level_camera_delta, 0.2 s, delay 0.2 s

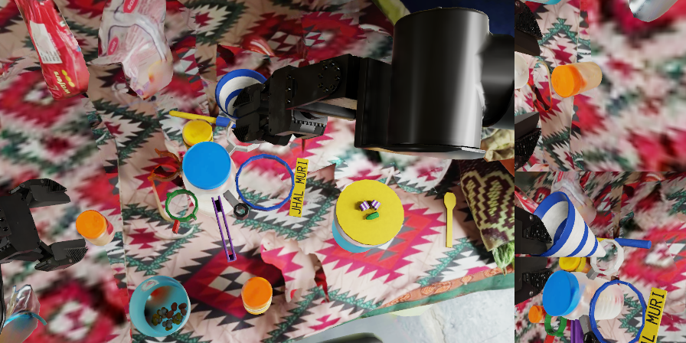R -21 612 313, -52 81 27, -4 29 -96, 3. L -299 741 191, 33 89 33, -39 -19 90, 66. Camera 865, 0 94 35, 100 0 0

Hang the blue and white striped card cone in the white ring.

R501517499500499499497 L495504501494500498501
